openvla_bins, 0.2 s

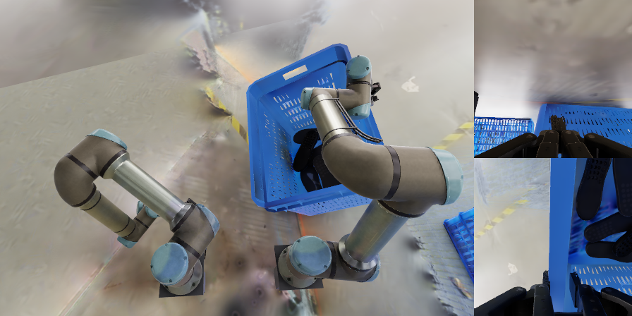R 535 -253 1109, 47 13 88, -86 29 42, 25. L -178 276 1362, 88 13 45, -15 -83 54, 2. Camera 1458, -1 -52 -85

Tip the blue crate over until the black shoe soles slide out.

106 127 125 127 134 126 79 128 132 131 131 131 129 6
